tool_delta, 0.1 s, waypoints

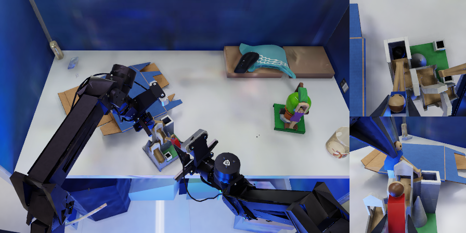R 12 717 393, -69 16 70, 71 0 70, 14. L -73 693 465, 45 86 24, 49 -1 -87, 14. Camera 854, 0 82 57, 100 0 0

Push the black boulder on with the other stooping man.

R495511492499500500486 L478504483500501500486
